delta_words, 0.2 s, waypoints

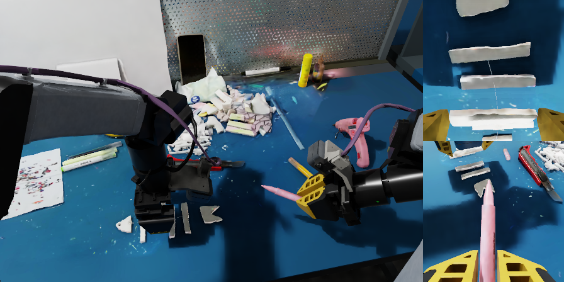R 160 482 363, -82 53 22, 27 1 96, 11. L -95 538 381, 5 100 1, 8 0 -100, 67. Camera 579, 0 69 73, 100 0 0

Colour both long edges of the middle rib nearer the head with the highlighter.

R up 2 near 2 ccw 1 close 11 L left 8 down 16 near 2 ccw 1 tipleft 3 close 4
